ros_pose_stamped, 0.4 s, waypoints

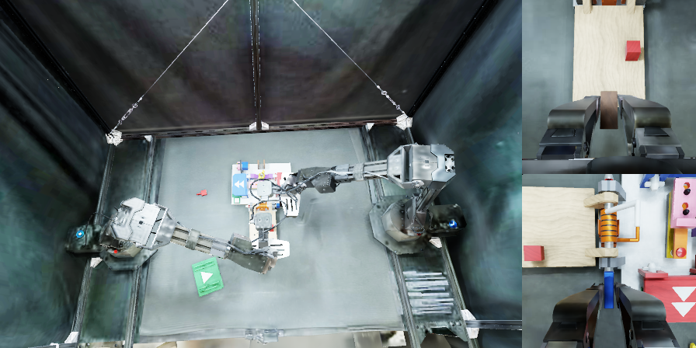R 88 -68 39, 1 25 -97, 100 -3 0, 11. L -52 8 62, 44 -2 -90, -2 -100 1, 16. Camera -269 8 1036, 44 -1 -90, -5 -100 -2
right_pose: {position: {x: 0.0884, y: -0.0680, z: 0.0385}, orientation: {x: -0.713, y: -0.690, z: -0.091, w: 0.089}}
right_gripper: {position: 0.0106}
left_pose: {position: {x: -0.0517, y: 0.0077, z: 0.0620}, orientation: {x: 0.974, y: -0.011, z: 0.226, w: 0.007}}
left_gripper: {position: 0.0158}

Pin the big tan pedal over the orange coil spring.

right_pose: {position: {x: 0.0857, y: -0.0569, z: 0.0425}, orientation: {x: -0.712, y: -0.689, z: -0.096, w: 0.094}}
right_gripper: {position: 0.0000}
left_pose: {position: {x: -0.0517, y: 0.0077, z: 0.0619}, orientation: {x: 0.974, y: -0.012, z: 0.226, w: 0.007}}
left_gripper: {position: 0.0000}
